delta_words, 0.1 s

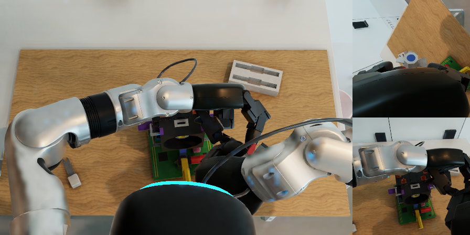R 101 631 181, 44 75 50, -57 66 -50, 51, tips -32 52 137, -33 112 128, -56 40 57. L 103 662 223, 43 43 -80, 88 2 48, 4, tips -2 78 128, 2 88 130, 43 42 57. Camera 859, -1 92 38, 100 1 0

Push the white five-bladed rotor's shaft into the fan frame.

R right 2 down 3 near 1 tipnear 1 cw 1 open 7t500500500i500499500m500500500 L close 4t500500500i500500500
